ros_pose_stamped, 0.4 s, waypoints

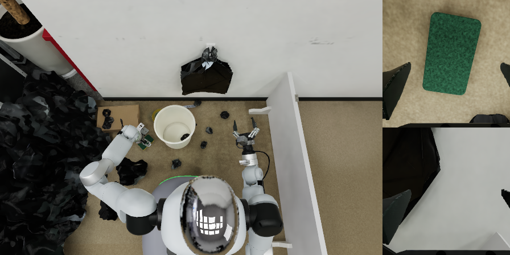R 464 -232 468, 97 14 20, -1 -79 61, 100. L 445 371 60, 12 -9 -99, -57 -82 1, 100. Camera 36 40 1557, 33 0 -95, 1 -100 0
right_pose: {position: {x: 0.4640, y: -0.2320, z: 0.4684}, orientation: {x: 0.579, y: 0.252, z: 0.748, w: 0.204}}
right_gripper: {position: 0.0996}
left_pose: {position: {x: 0.4445, y: 0.3707, z: 0.0602}, orientation: {x: 0.951, y: -0.299, z: 0.070, w: 0.026}}
left_gripper: {position: 0.0996}

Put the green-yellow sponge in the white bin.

left_pose: {position: {x: 0.4455, y: 0.3737, z: 0.0602}, orientation: {x: 0.951, y: -0.302, z: 0.068, w: 0.021}}
